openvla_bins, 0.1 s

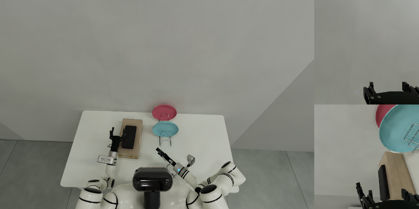R 13 303 1144, -72 -51 47, 16 54 83, 67. L -253 168 1169, 16 -97 20, 98 14 -10, 67. Camera 1300, 2 -57 -82

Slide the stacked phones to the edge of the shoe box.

128 137 126 119 126 127 255 128 128 128 128 128 128 255
